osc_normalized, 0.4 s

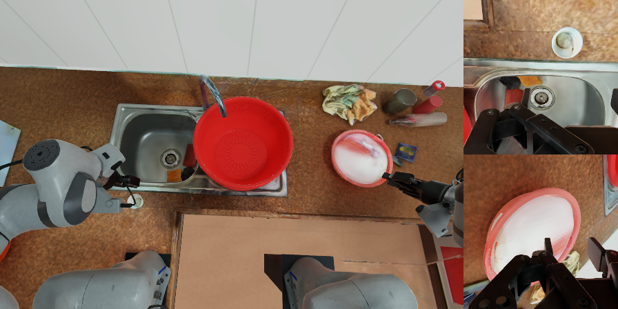R 345 -546 192, 49 40 -78, 35 73 59, 45. L 286 367 193, 2 -1 -100, -2 100 -1, 88. Camera 154 2 950, 32 0 -95, 4 -100 1

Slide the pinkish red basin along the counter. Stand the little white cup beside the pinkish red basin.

[0.007, -0.179, -0.169, 0.136, 0.023, -0.079, -0.01, -0.043, 0.016, -0.158, 0.007, 0.096, 0.005, -1.00]
